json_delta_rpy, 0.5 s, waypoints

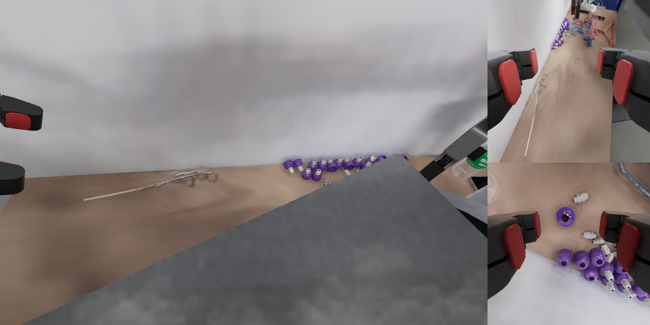R 233 -804 50, 0 0 -100, -11 99 0, 106. L 470 193 496, -14 -79 -60, -99 17 1, 106. Base. Head -25 55. Camera 126 -28 778, 50 -22 -84, -42 -91 -1

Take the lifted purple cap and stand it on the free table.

{"right": {"position": {"x": -0.7, "y": 0.7, "z": -34.2}, "rotation": {"roll": -0.1, "pitch": -0.1, "yaw": -0.3}}, "left": {"position": {"x": 0.0, "y": 0.0, "z": -0.2}}, "head": {"pan": 0.0, "tilt": -0.1}}
